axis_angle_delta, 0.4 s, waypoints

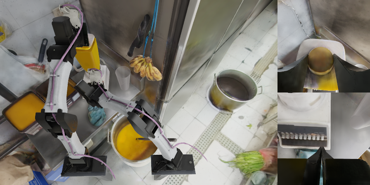R 384 168 133, 82 2 -57, 2 -100 0, 0. L 521 222 407, 95 -1 -33, -2 -100 -2, 51. Camera -130 -43 963, 51 -1 -86, -2 -100 0

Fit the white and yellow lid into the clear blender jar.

right position: 0.6 0.0 -2.0; rotation: -0.69 0.66 -0.30 1.7
left position: 0.2 0.0 -1.8; rotation: -0.72 0.40 0.57 1.1; gripper: 1.0
